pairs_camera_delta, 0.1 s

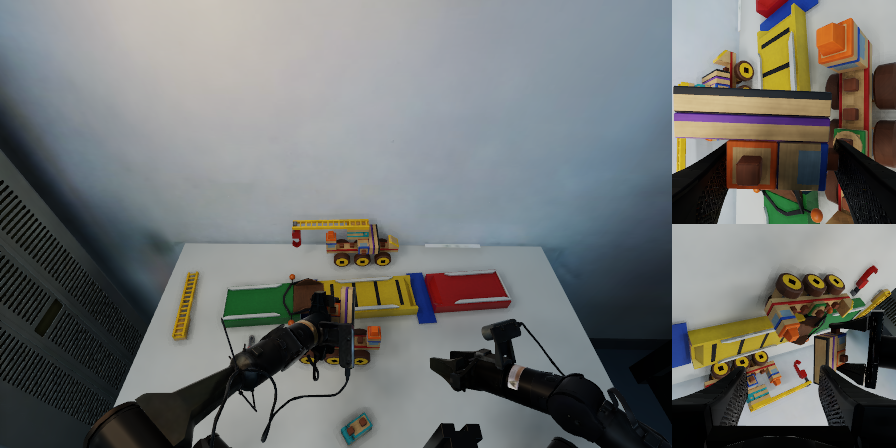R 214 266 664, -59 5 81, -81 -3 -59, 54. L -6 217 795, 40 -1 91, 0 100 1, 74. Camera 872, -1 -70 -72

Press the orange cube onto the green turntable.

R: position x=+1 y=-5 z=-2 rotation rx=+0.7 ry=+0.4 rz=+0.5 grip=-1 | L: position x=-35 y=+31 z=+1 rotation rx=-16.5 ry=-9.4 rz=-0.7 grip=-40
